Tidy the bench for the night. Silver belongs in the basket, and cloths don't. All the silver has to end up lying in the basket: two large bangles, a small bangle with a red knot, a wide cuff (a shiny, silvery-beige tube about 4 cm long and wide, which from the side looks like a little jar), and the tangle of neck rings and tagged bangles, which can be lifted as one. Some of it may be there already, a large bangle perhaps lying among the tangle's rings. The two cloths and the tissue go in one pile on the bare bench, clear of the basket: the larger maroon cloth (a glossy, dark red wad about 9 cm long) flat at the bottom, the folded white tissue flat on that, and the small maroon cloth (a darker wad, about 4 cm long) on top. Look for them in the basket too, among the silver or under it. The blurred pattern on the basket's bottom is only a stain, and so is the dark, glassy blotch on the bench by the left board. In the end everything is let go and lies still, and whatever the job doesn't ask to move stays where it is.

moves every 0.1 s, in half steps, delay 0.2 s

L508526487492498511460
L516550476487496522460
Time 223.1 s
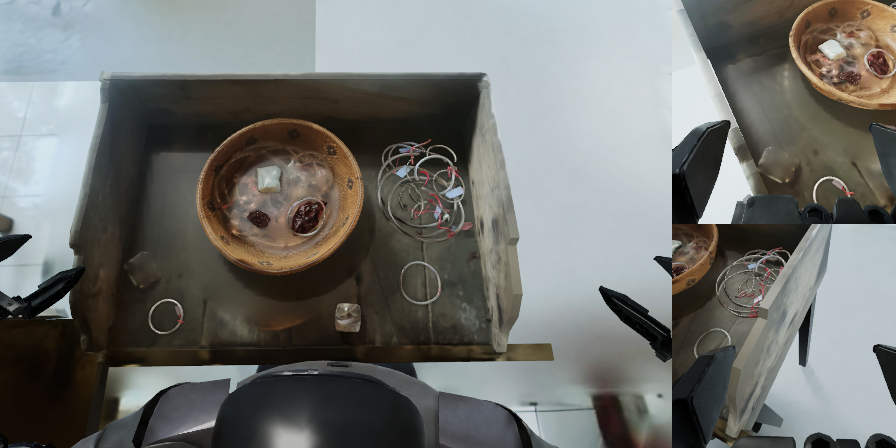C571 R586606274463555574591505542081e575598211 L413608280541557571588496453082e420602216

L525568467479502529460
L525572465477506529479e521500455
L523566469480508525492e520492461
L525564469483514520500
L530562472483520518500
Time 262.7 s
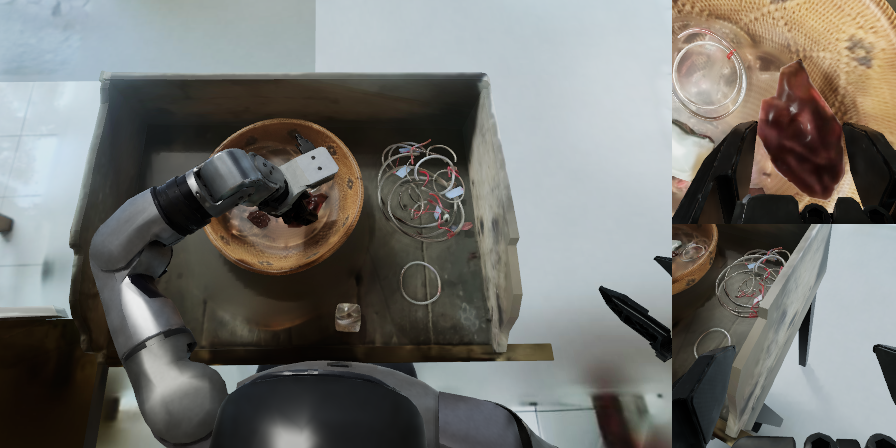C571 R586606274463556574591505542081e575598211 L486642308533594512543496410049e441595277

L426474467486516524500
L428484467489512521500
L432494466489508519500
L427502463491504517500
L421504462491502517500
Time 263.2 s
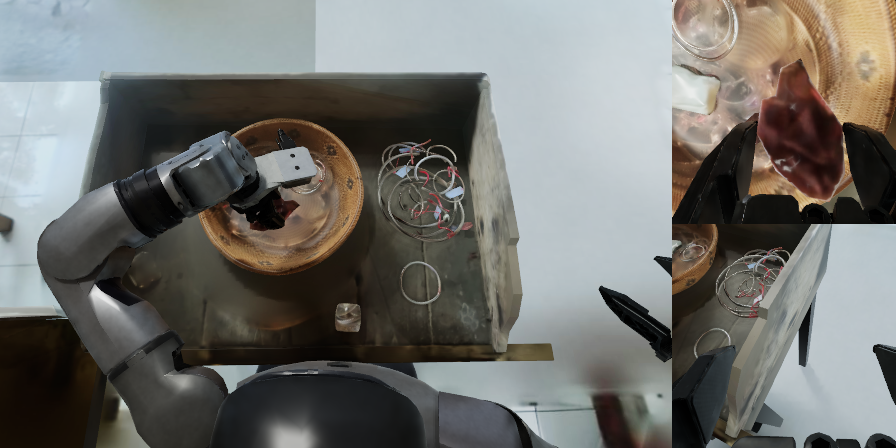C571 R586606274463556574591505542081e575598211 L473634301520598499533493406049e437584273

L443504473494502511500
L445504474493500509500
L438502469493496505500
L422502464491494507500
L443504473493496505500
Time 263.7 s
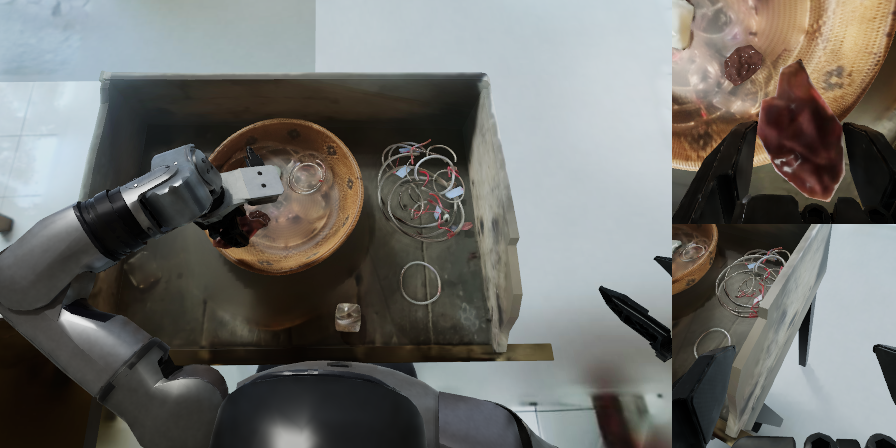C571 R586606274463556574591505542081e575598211 L459634294514599494534489407049e430582265

L445506474496496501500
L436504468498490498500
L423504462499486496500
L449504474498494498500
L453520477505488493500
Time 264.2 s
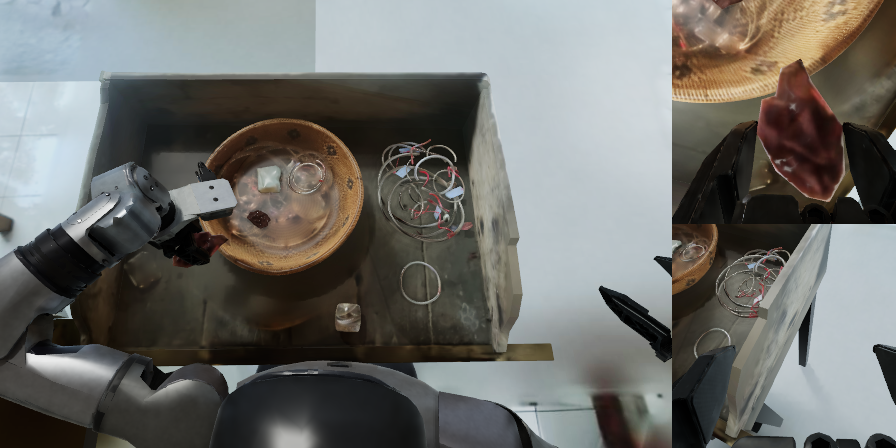C571 R586606274463556574591505542081e575598211 L445634287516598492542486410049e423582252

L448536472510480487500
L455532475510480489500
L478540485514484488500
L485552492520480487500
L486566488523472481500
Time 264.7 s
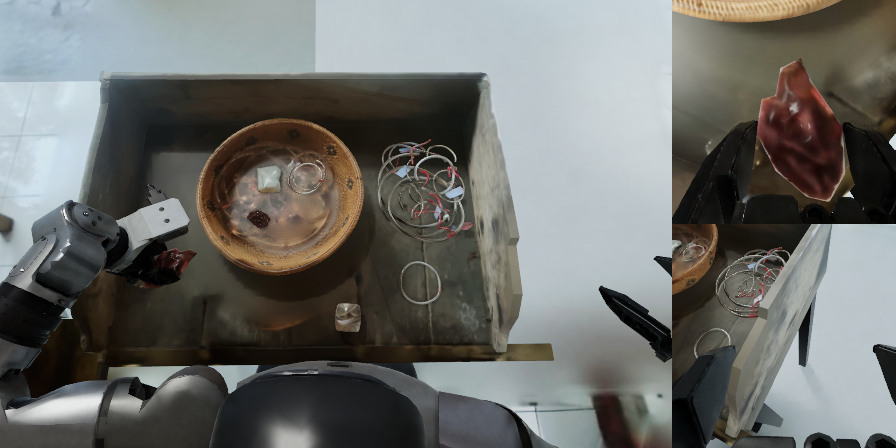C571 R586606274463556574591505542081e575598211 L436639283523597502551490414049e420584238

L495566493525474481500
L499548494516482486500
L499540496511484492500
L497538493509488493500
L495540491507488493500
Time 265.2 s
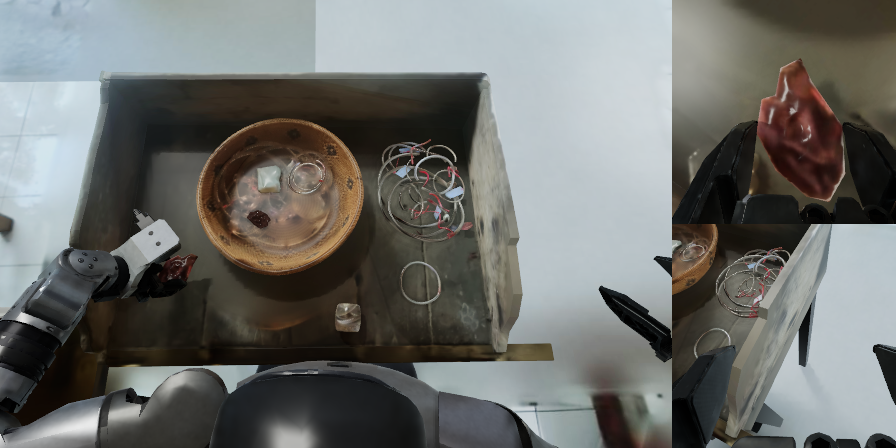C571 R586606274463556574591505542081e575598211 L434650282530592523564498423049e420585232

L496528489503492494500e501492504
L498524490498494498500e501492510
L500516498
L501512506
L496518497
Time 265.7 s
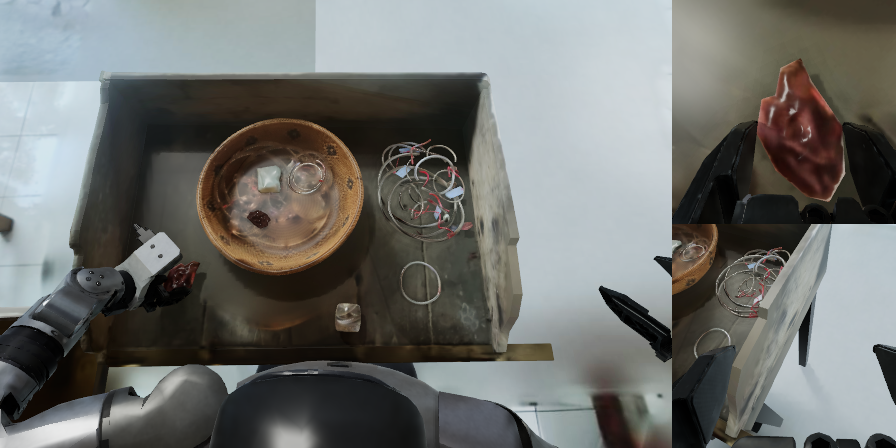C571 R586606274463556574591505542081e575598211 L434655281532591527567499426049e420585233

L495520491
L496520489
L496520489
L498518488
L496514487
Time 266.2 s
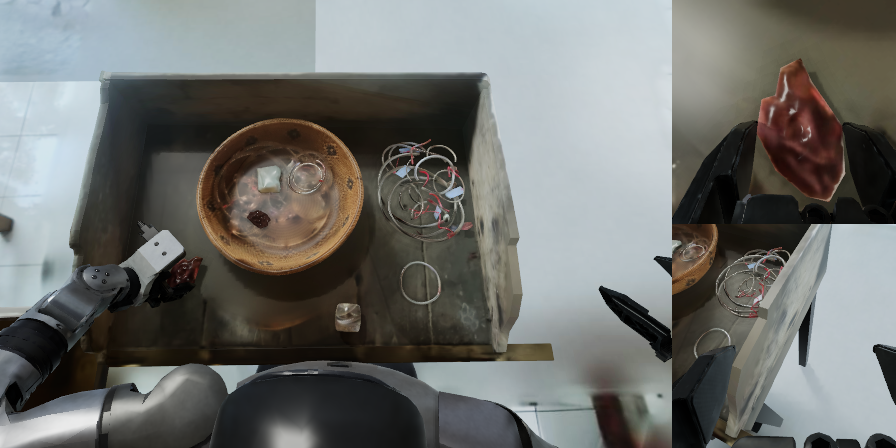C571 R586606274463556574591505542081e575598211 L434658282531590529567500426049e420585235

L496510487
L498508490
L498508490
L498508490
L496508489
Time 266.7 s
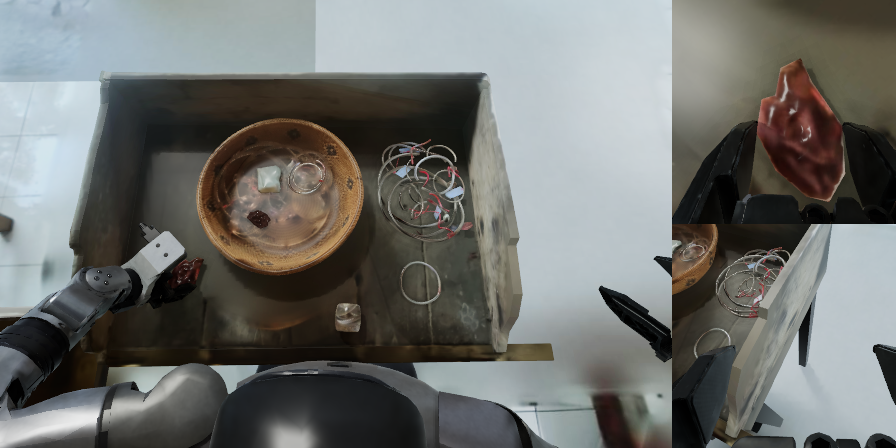C571 R586606274463556574591505542081e575598211 L434659282531590529567501426049e420585235

L496508487
L496508487
L498508488
L498508488
L498508488
L498508488
L496508487
L497504491
L499502496
L499502496
L499502496
L499502496
L499502496
L499502496
L499502496
L499502496
L499502496
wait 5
L500500500500500500516
L500500500500500500516
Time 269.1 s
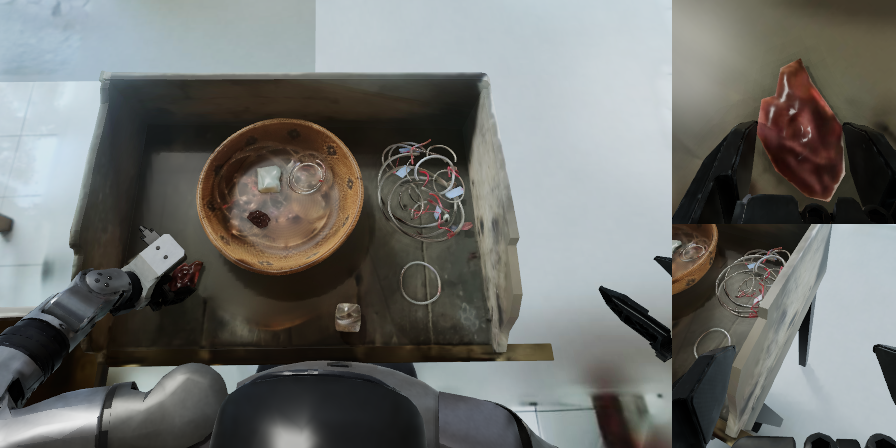C571 R586606274463556574591505542081e575598211 L433659281531591528568499426049e420585236

L500500500500500500511
hold
hold
hold
hold
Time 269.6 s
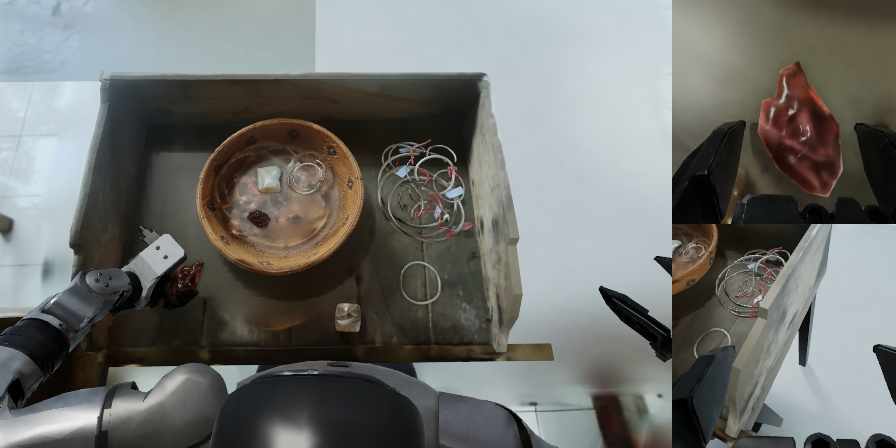C571 R586606274463556574591505542081e575598211 L433659281531591528568499426064e420585235

L496472497
L495444495496502499500
L498430502483510504500
L503436507471516508500
L501438510464518511500
L500436514464516509500
L509438536471518508500
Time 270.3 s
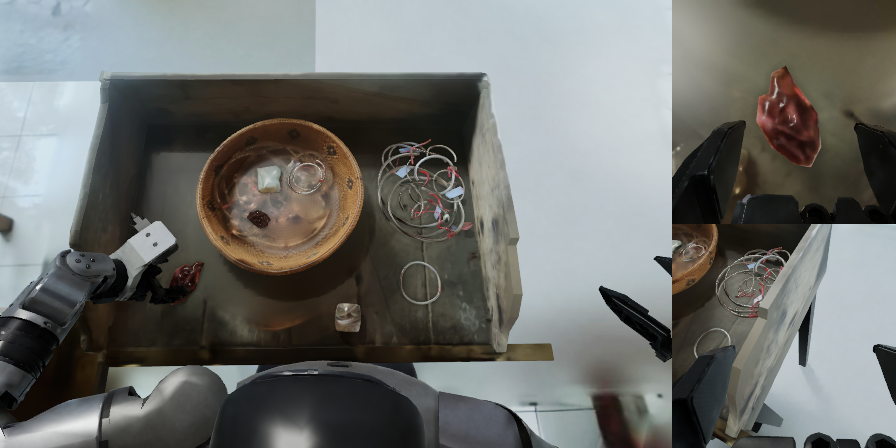C571 R586606274463556574591505542081e575598211 L434648280533594511563487424064e420584236

L522442556475520506500
L530460569491516505500
L536478574506512501500
L537488574514510498500
L545490577519510497500
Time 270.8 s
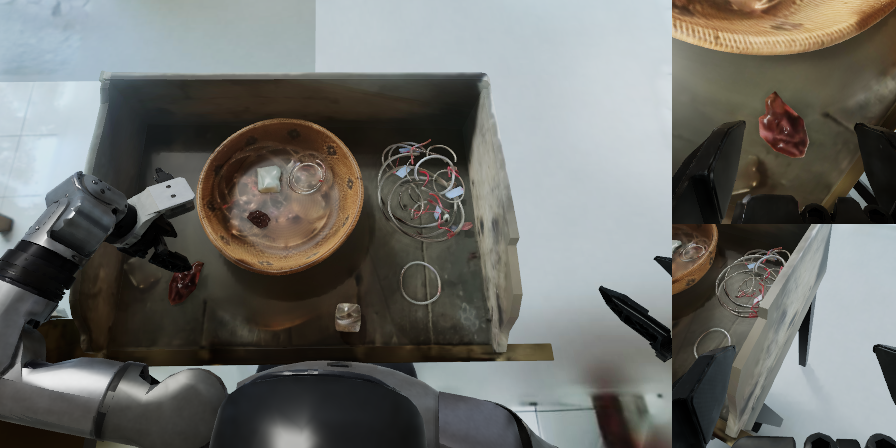C571 R586606274463556574591505542081e575598211 L440639290530595490552475418064e422585252

L549490580523512495500
L549490580523512495500e521520548
L549490580521514497500e527522550
L548488584522514499500
L546482586522512501500
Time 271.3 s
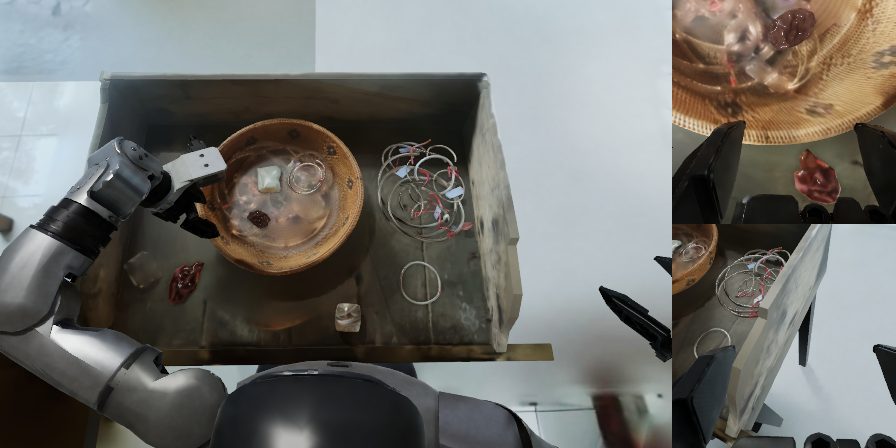C571 R586606274463556574591505542081e575598211 L451641304533594495543481412064e428588264

L543496579520514503500
L538504572518514505500
L529508563516512504500
L519508549514508504500
L511512536511506506500
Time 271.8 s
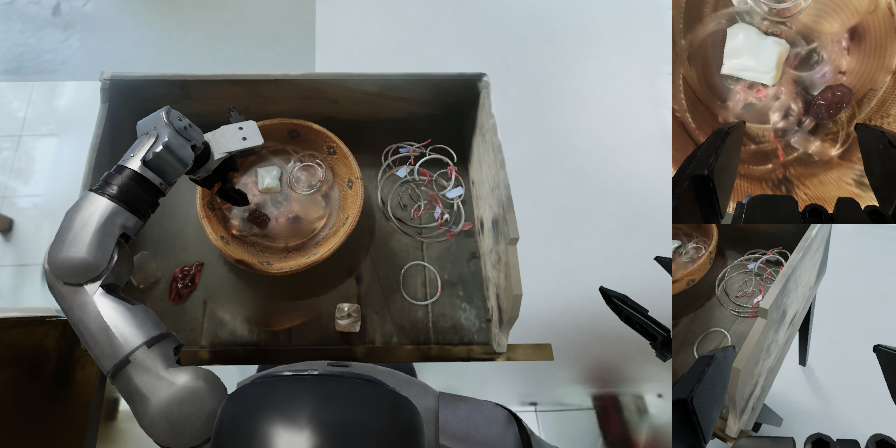C571 R586606274463556574591505542081e575598211 L460643318532595501534489407064e436592274

L506512527511506506500
L507512523509506505500
L505508521509506505500
L505504519510506503500
L504502517510504503500
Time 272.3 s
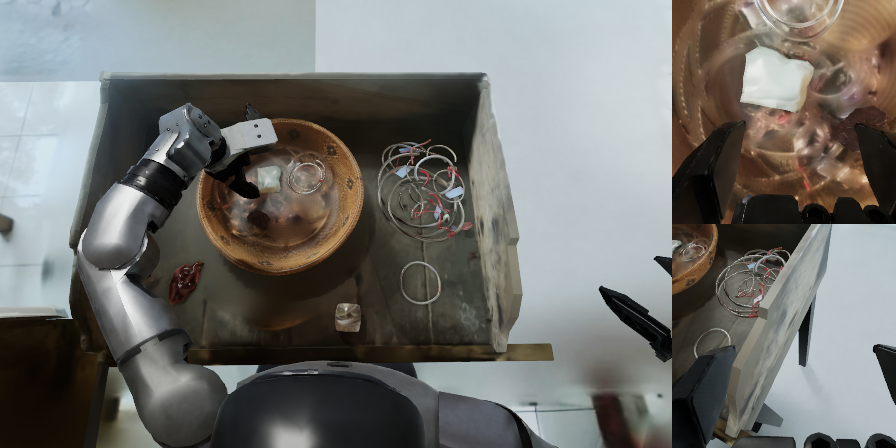C571 R586606274463556574591505542081e575598211 L463648323530595503530494405064e441595277

L504500517508504503500
L506500517508504503500
L506500517508504503500
L504498515507502505500
L502494512507502505500
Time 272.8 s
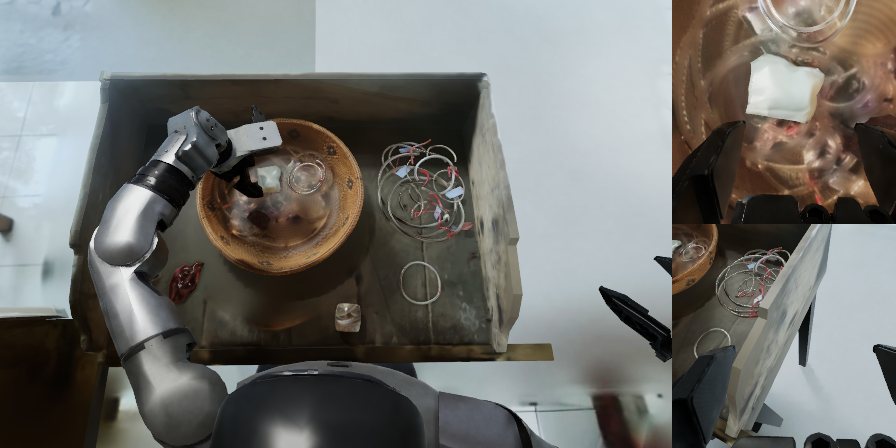C571 R586606274463556574591505542081e575598211 L464651324530595505528496404064e442597278

L501490510506502503500
L501490510
L501490510
L501490510
L501490508
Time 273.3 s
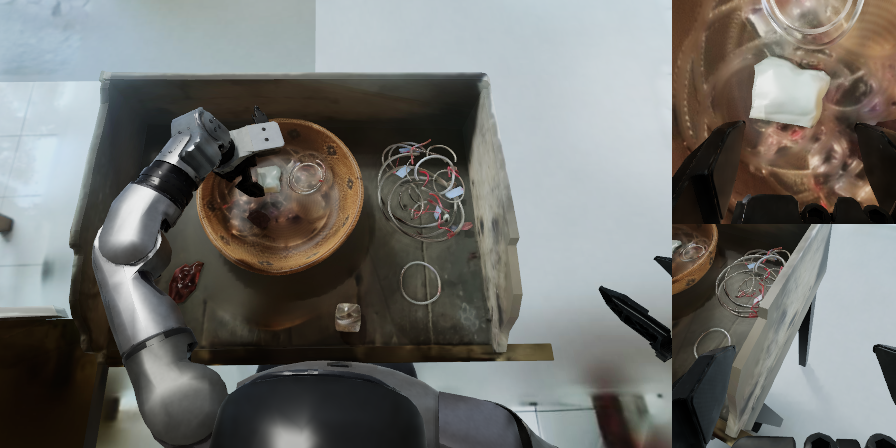C571 R586606274463556574591505542081e575598211 L464651325529595506528497404064e443598278

L501490506
L501488506
L501488506
L501488508
L499488508
L501488510
L501488508
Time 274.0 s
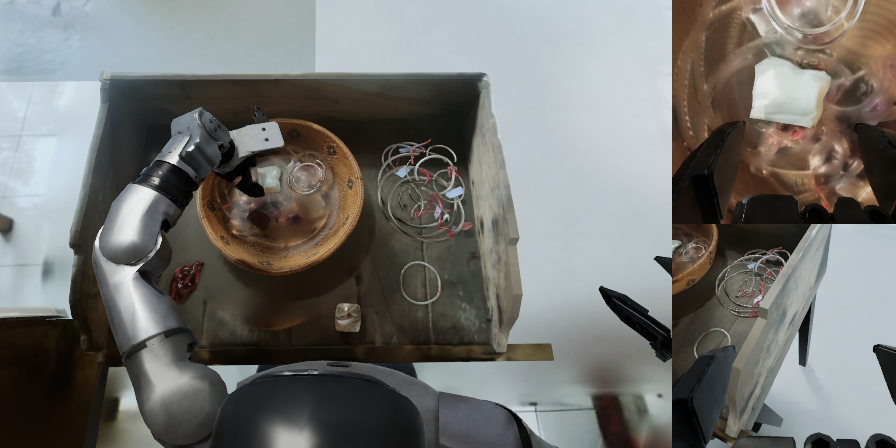C571 R586606274463556574591505542081e575598211 L464651325529595506528497404064e443598279

L501488508
L501488508
L499488508
L499488508
L501488508
L501488510
L501488510
L501488508
L501488508
L501488508
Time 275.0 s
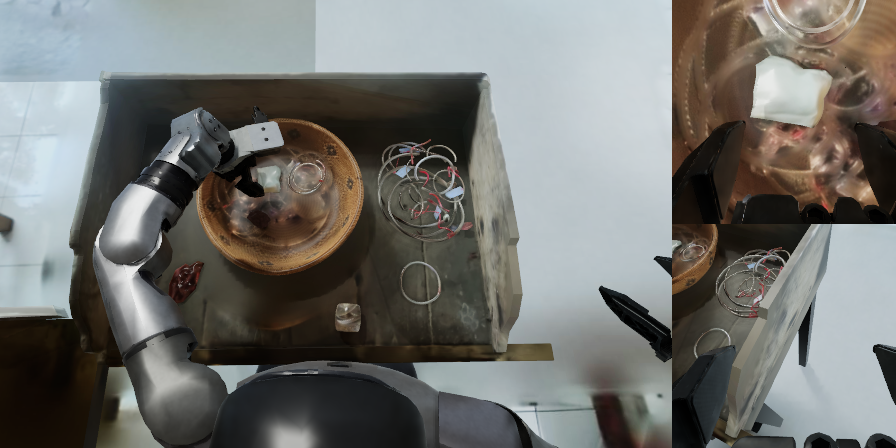C571 R586606274463556574591505542081e575598211 L464651325529595506528497404064e443598279

L501488508
L501488508
L503492509504502503509
L505496509504502503509
L506500511502502502505
L506502511
L504500513502500502500
L502500510
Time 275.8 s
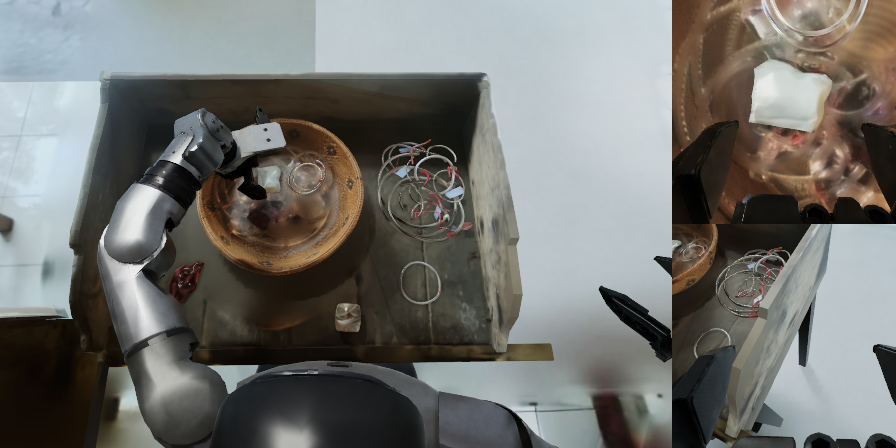C571 R586606274463556574591505542081e575598211 L465653325529595505528496404072e444599279

L504500511502500502500
L504502511
L504502513502502502500
L502498510
L502498510
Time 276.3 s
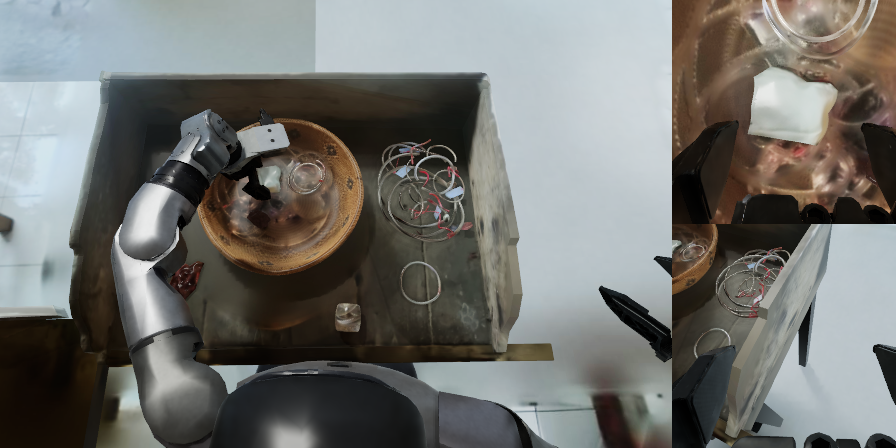C571 R586606274463556574591505542081e575598211 L466656326530595503529494404072e447600280

L501500508
L503502509
L503502509
L503502509
L502502510
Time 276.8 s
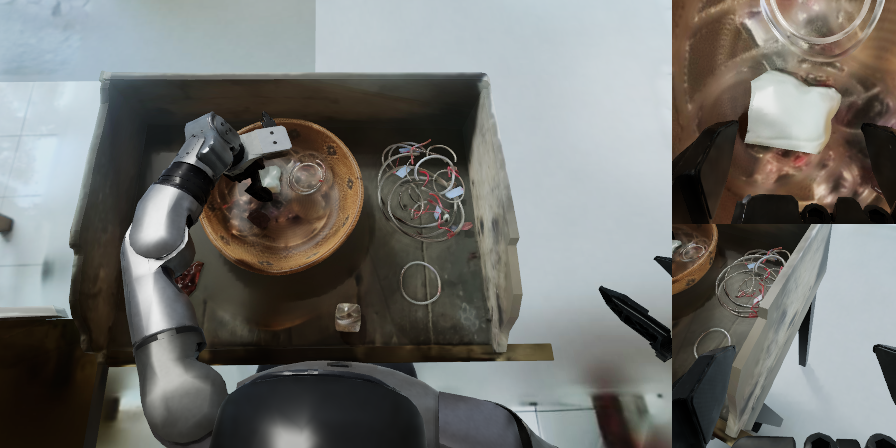C571 R586606274463556574591505542081e575598211 L467658326530595502529493404072e448602281

L502502510
L500500500500500500500
L500500500
L500498500
L500496500
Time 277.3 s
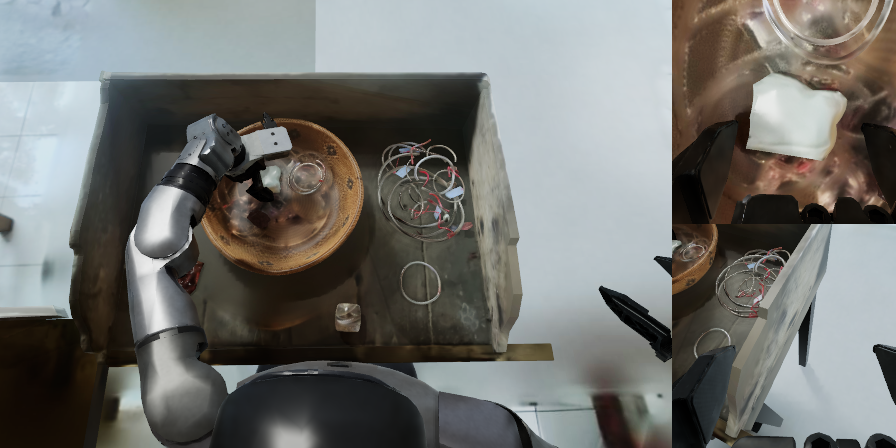C571 R586606274463556574591505542081e575598211 L467659326531595503529494404072e449603281

L500494500
L500492500
L498492500
L498494502
L500494502
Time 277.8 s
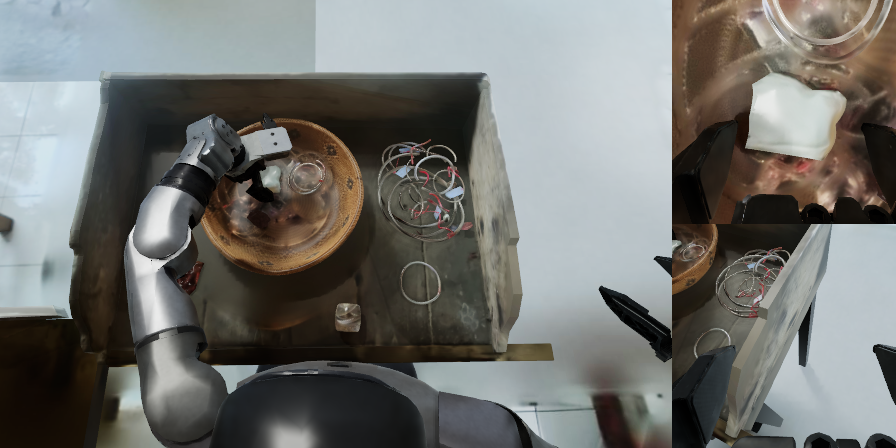C571 R586606274463556574591505542081e575598211 L466659326531595503529494404073e449603281

L499494504
L500494502502500502494
L500496502502500502494
L502496502502502502488
L501494504502502500488
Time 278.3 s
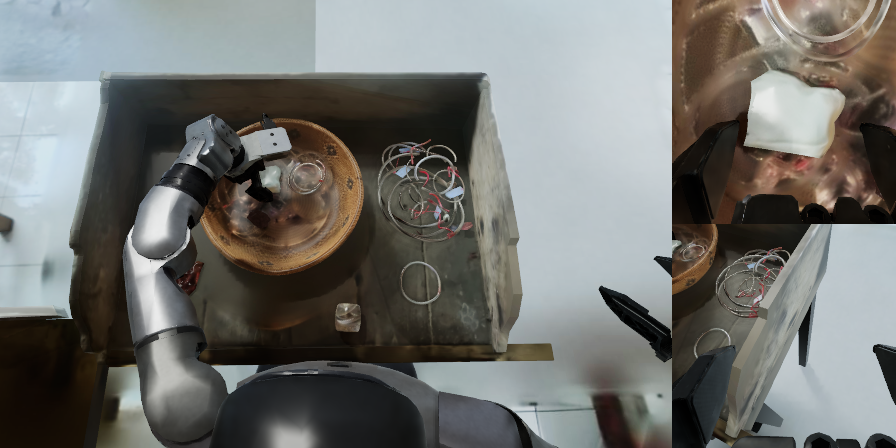C571 R586606274463556574591505542081e575598211 L466659326530595503529494405068e448603281

L502494502500502500488
L504494501500502500488
L504494501500502502488
L504494501500502502488
L504494503500502502494
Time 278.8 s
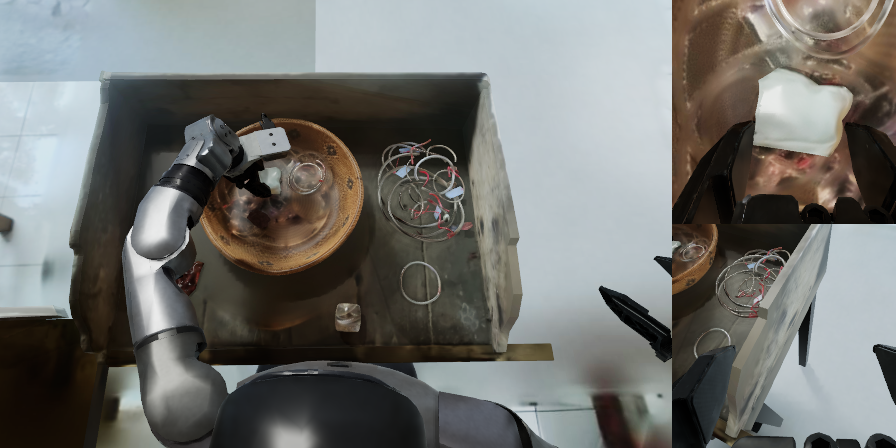C571 R586606274463556574591505542081e575598211 L466659326530595503529494405052e448603280

L504494503500502502494
L504494503500502502494
L504494501502502502504
L504494501
L502458500501500504500
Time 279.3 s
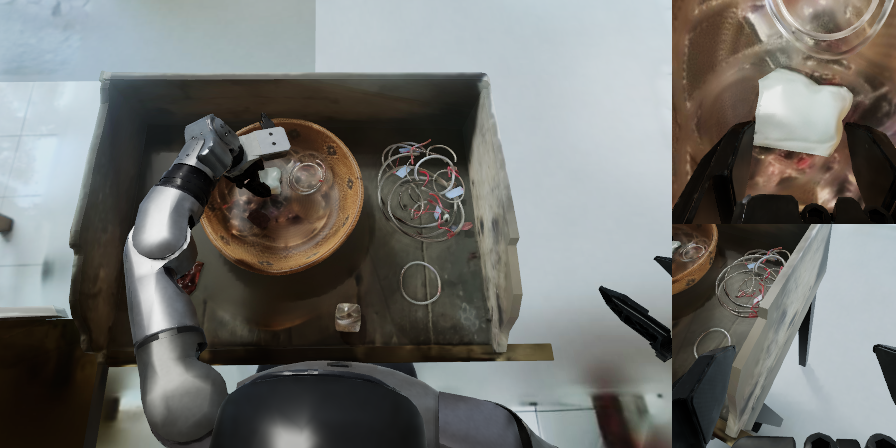C571 R586606274463556574591505542081e575598211 L466659326530595503530493405052e448601280

L498424498501496504500
L494394487502490512500
L485386476501484518500
L474410458496486524500
L466438444494490525500
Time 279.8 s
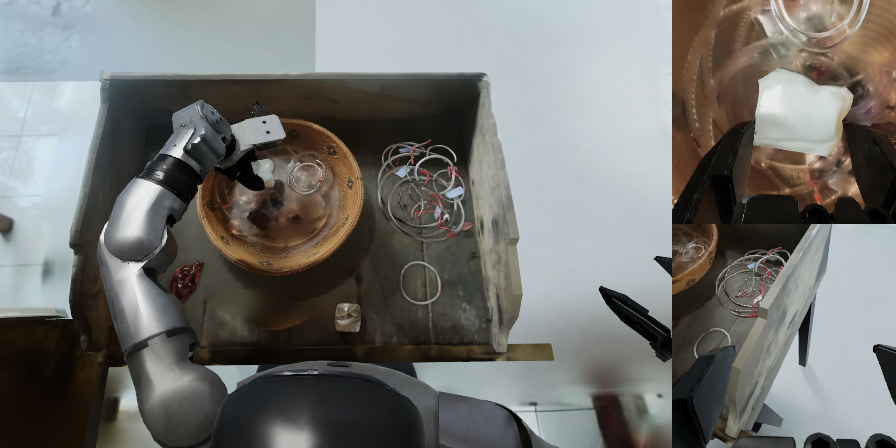C571 R586606274463556574591505542081e575598211 L463644324524597505536496407052e443594278

L462456440492496525500
L456468439493500523500
L455482439493504521500
L449490438493506523500
L466490459497508518500
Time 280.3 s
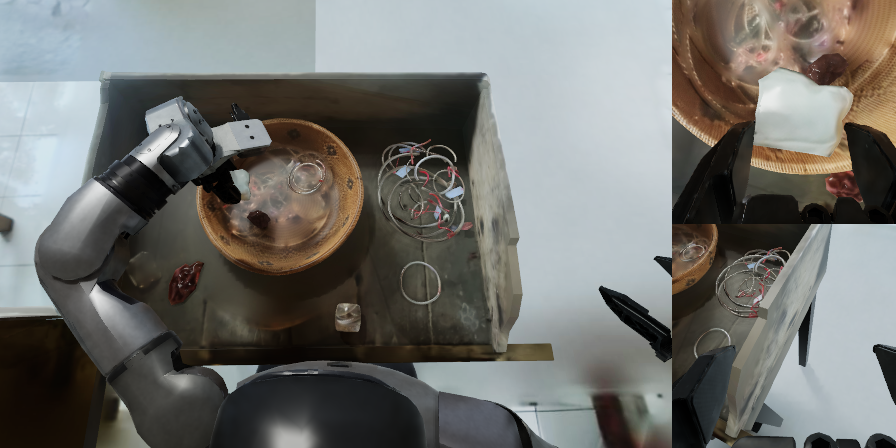C571 R586606274463556574591505542081e575598211 L454636310509600498541494409052e436585272

L466490459498508514500
L460492454497508510500
L450490442497510510500
L465492460499510508500
L466494459501508504500
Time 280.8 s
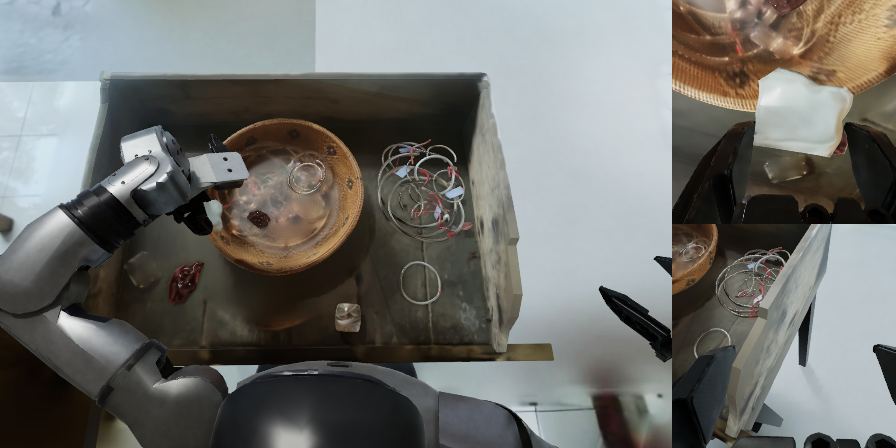C571 R586606274463556574591505542081e575598211 L444635297500600491539491408052e429583263

L462494456504506499500
L452494444507504495500
L459508447512504488500
L463524452517500482500
L474524468516500484500
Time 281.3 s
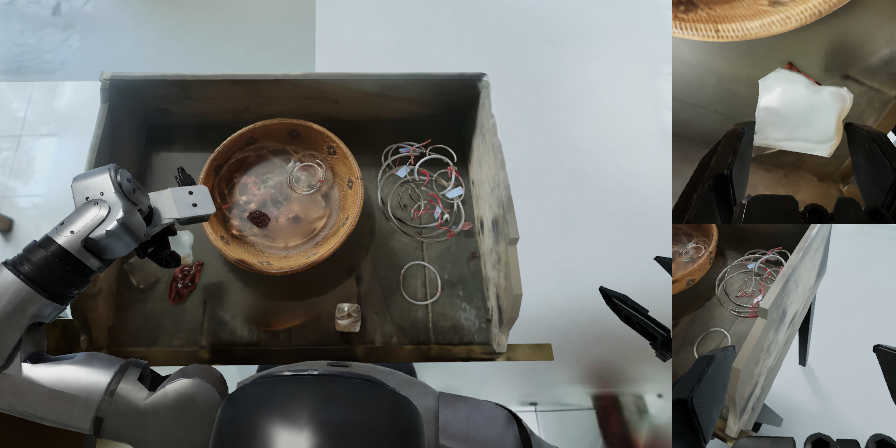C571 R586606274463556574591505542081e575598211 L435635284504599491538490408052e422583249

L490540482517498478500
L497550493520494477500
L499548494515492478500
L502540500515494484500
L502536502512494488500
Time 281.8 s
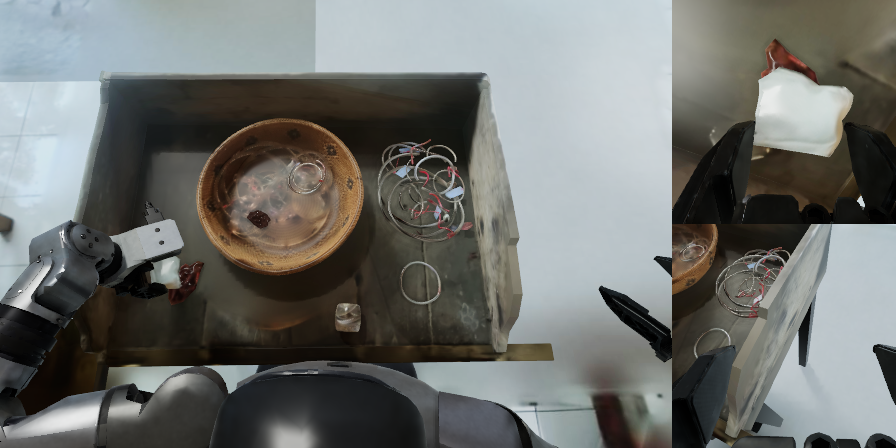C571 R586606274463556574591505542081e575598211 L430645278520598504543495410052e420585234

L500534502510494489500
L499522504507496493500
L500520502
L501518504
L502518502
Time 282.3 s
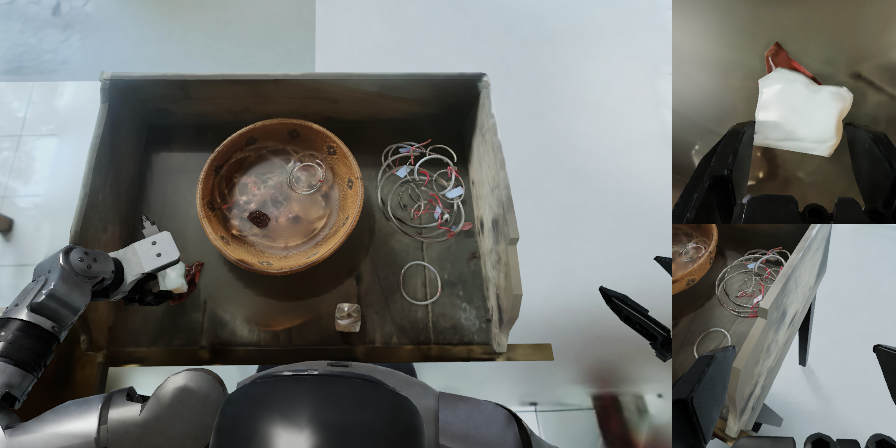C571 R586606274463556574591505542081e575598211 L430651278526596511546497411052e420585233

L501514504
L501512504
L501512504
L502512502
L502510502
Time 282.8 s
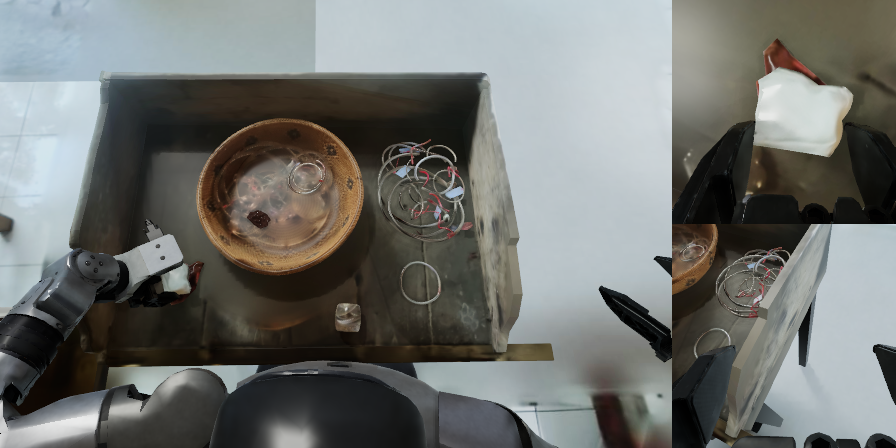C571 R586606274463556574591505542081e575598211 L430654278526596511546497411052e420585234

L502506502
L501502504
hold
hold
L502500502500502500516
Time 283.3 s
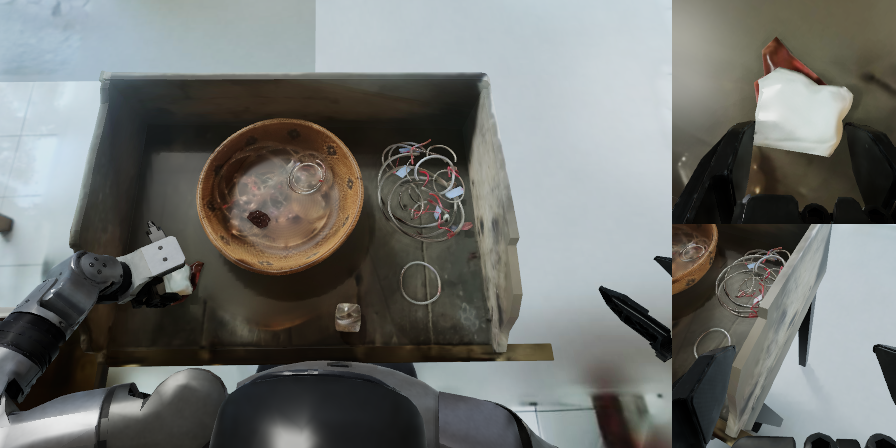C571 R586606274463556574591505542081e575598211 L430656278526596511546497411052e420586235

L502500502500502500516
L500500502500502500511
hold
hold
hold
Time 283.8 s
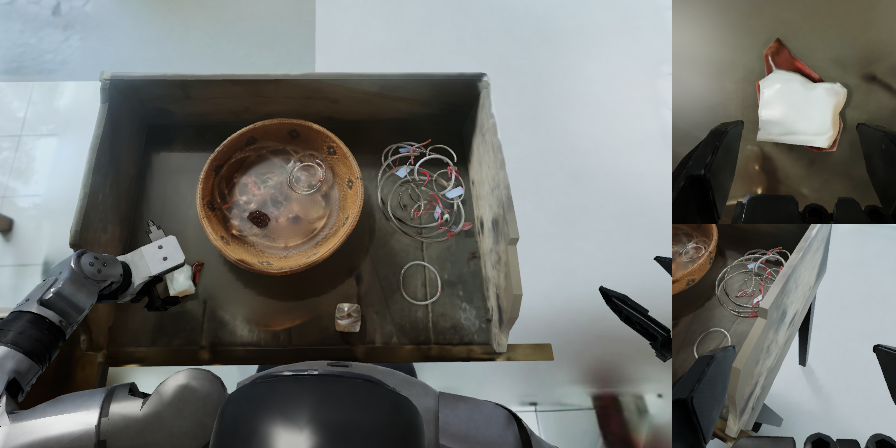C571 R586606274463556574591505542081e575598211 L430656279526596511546498411066e420586235

hold
L500472500500504502500
L496442499498506502500
L497430506493518507500
L501436508486530510500
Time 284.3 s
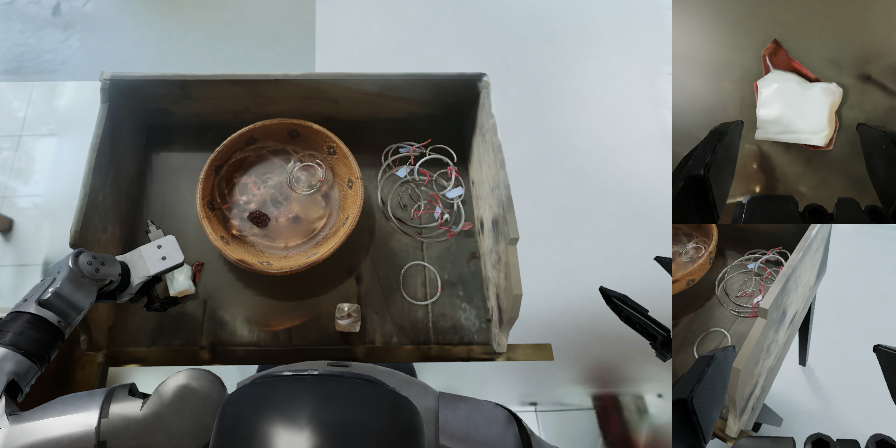C571 R586606274463556574591505542081e575598211 L430652278527596510546496411066e420585235

L504442513486538512500
L503444519488538510500
L521452535495538507500
L539458550500540502500
L533472539504528501500
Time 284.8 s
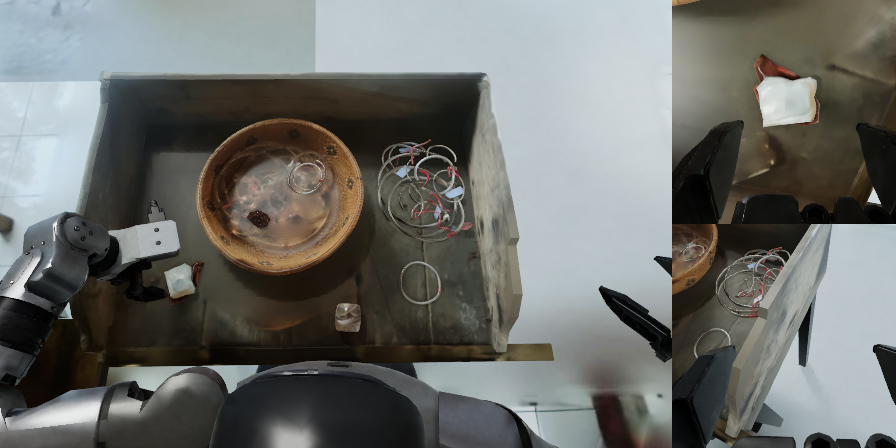C571 R586606274463556574591505542081e575598211 L433640281523597492522487403066e420585239

L536484544510520498500
L545492549513518494500
L557494563517522492500
L559494563516524490500
L561496564513526492500
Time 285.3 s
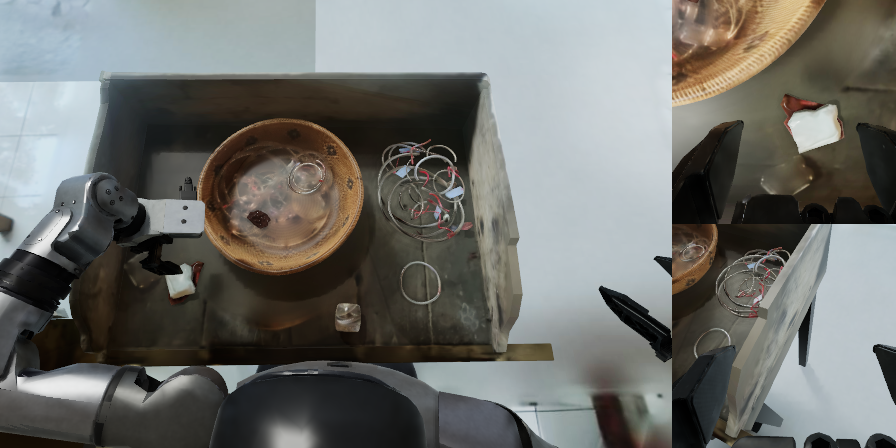C571 R586606274463556574591505542081e575598211 L443638290522597491500491400066e422584250

L558494559511524494500
L553504554509526495500
L543512549507524495500e525524550
L538516544505524495500e526526544
L525502538509516497500
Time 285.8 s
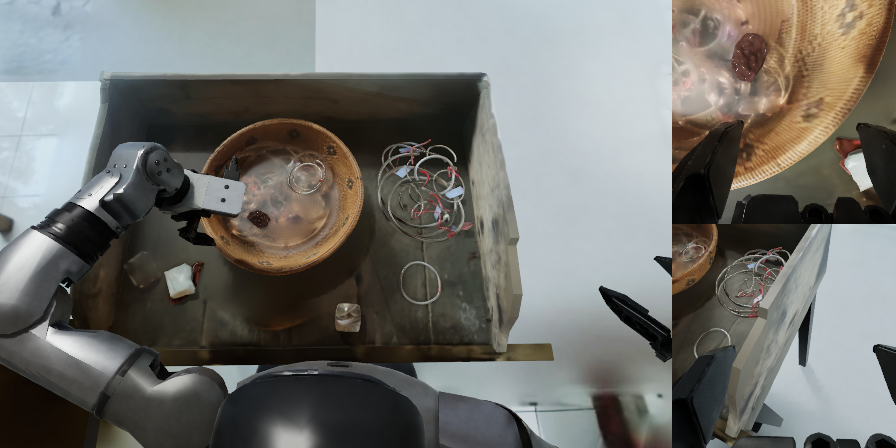C571 R586606274463556574591505542081e575598211 L454641300525596490482494402066e426585261

L515500533510512498500
L509508524509510497500
L511512520509510497500
L509508520508508499500
L508504517508506499500
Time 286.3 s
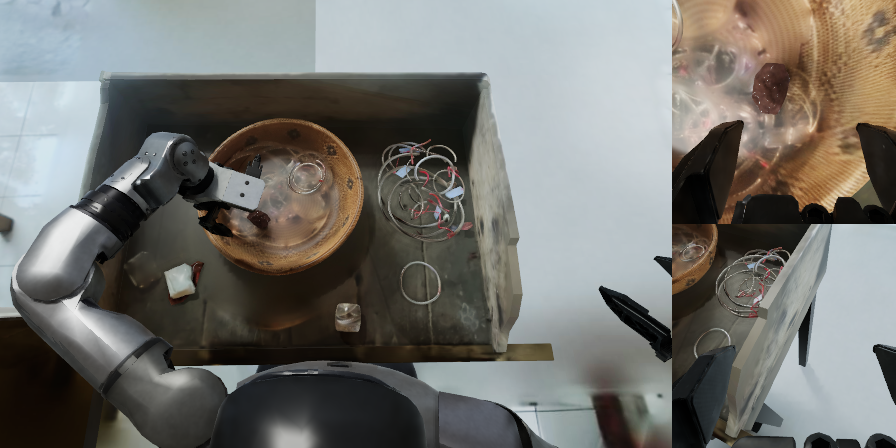C571 R586606274463556574591505542081e575598211 L459646305526596487469495405066e430590268

L506502517506506499500
L504502515506506499500
L506500515506506499500
L506500515506504499500
L504500515506504499500
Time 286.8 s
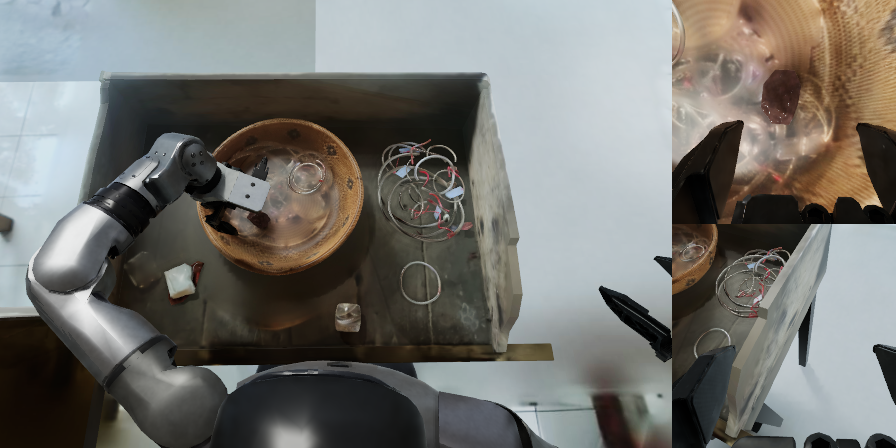C571 R586606274463556574591505542081e575598211 L461649306526596487465496406067e432592270

L502496512506502499500
L501492510506502501500
L501490510
L501490510
L501490508
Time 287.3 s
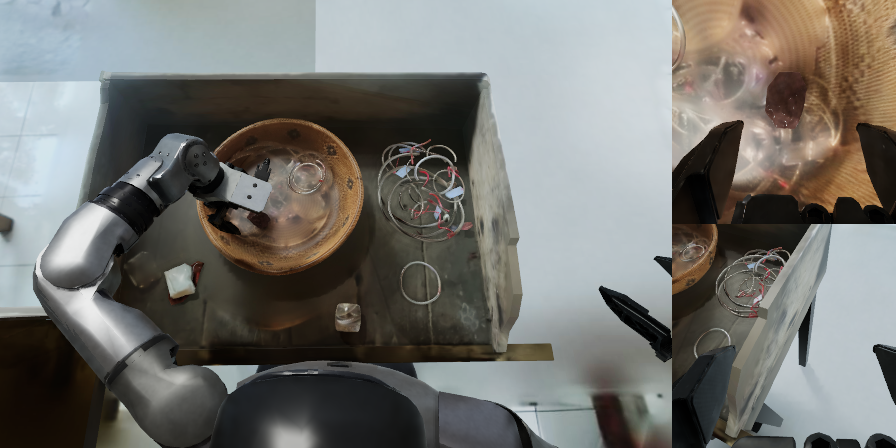C571 R586606274463556574591505542081e575598211 L461650307526596487464497407067e432592271

L501490510
L501490508
L501490510
L501490510
L501490510
L501490508
L501490508
L501490508
L501490508
L501490508
L501490508
L501490508
L501492506
L499496504
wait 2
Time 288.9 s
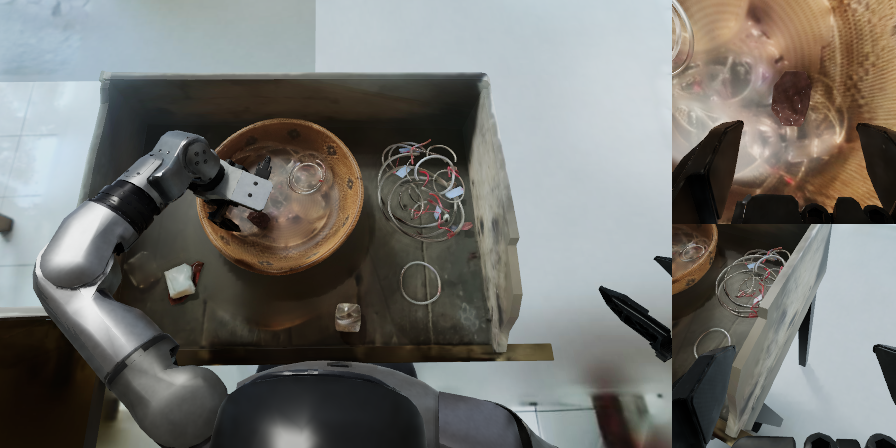C571 R586606274463556574591505542081e575598211 L461649308526596488463499407067e433592271

hold
L502502500500502500494
L504506501500506500494
L506510501500510500488
L506514499500510500488
L505516497500510500489
L505516497498510500494
